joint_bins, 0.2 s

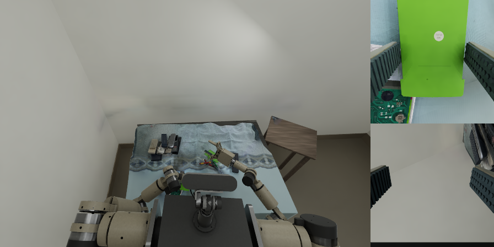R joints 137 -94 52 80 54 -25 -99, 531 -56 228, 58 82 -1, -33 22 -92, 75. L joints -113 -114 153 -102 2 107 -54, 350 69 39, 17 -30 -94, -19 -94 27, 62. Camera -123 67 1183, 66 2 -75, 5 -100 2

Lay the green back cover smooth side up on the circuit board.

128 128 128 128 128 128 128 254 132 120 147 135 147 157 149 194
